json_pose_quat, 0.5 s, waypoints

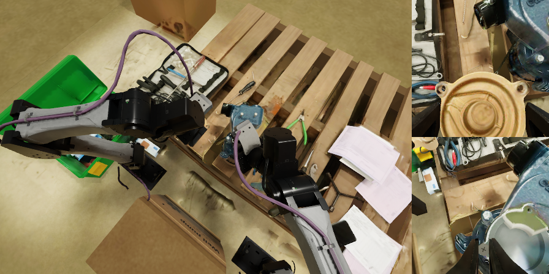R 242 23 227, 23 66 -71, 94 -33 0, 8. L 210 168 254, 55 -8 -83, -15 -99 -1, 70. Camera 56 5 768, 26 20 -95, 61 -79 0
{"right": {"position": [0.242, 0.023, 0.227], "rotation": [0.219, -0.754, -0.536, -0.310], "gripper": 0.008}, "left": {"position": [0.210, 0.168, 0.254], "rotation": [0.019, 0.954, -0.075, 0.291], "gripper": 0.070}}

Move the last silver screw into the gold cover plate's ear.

{"right": {"position": [0.261, -0.116, 0.253], "rotation": [0.140, -0.852, -0.425, -0.272], "gripper": 0.000}, "left": {"position": [0.255, 0.078, 0.244], "rotation": [0.013, 0.954, -0.074, 0.290], "gripper": 0.060}}
